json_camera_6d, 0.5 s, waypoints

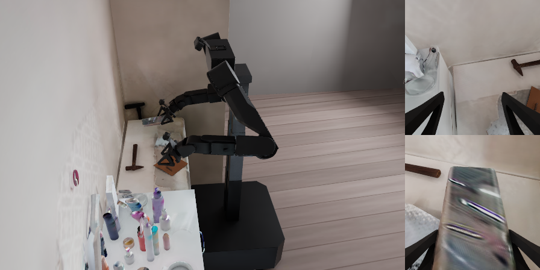R -267 -98 2270, -74 66 11, -36 -53 77, 87. L -188 106 1646, -85 39 36, 10 -54 83, 74. Base. Camera 1292, 0 -83 -56
{"right": {"position": [-0.267, -0.098, 2.270], "rotation": [-0.567, -0.529, -0.631, -0.358, -0.532, 0.767], "gripper": 0.087}, "left": {"position": [-0.188, 0.106, 1.646], "rotation": [-0.519, -0.745, -0.418, 0.103, -0.541, 0.835], "gripper": 0.074}, "base": [0.000, 0.000, 0.000]}

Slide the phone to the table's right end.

{"right": {"position": [-0.250, -0.095, 2.371], "rotation": [-0.627, -0.591, -0.508, -0.146, -0.551, 0.822], "gripper": 0.060}, "left": {"position": [-0.172, 0.140, 1.575], "rotation": [-0.429, -0.633, -0.645, -0.468, -0.455, 0.758], "gripper": 0.074}, "base": [0.000, 0.000, 0.000]}
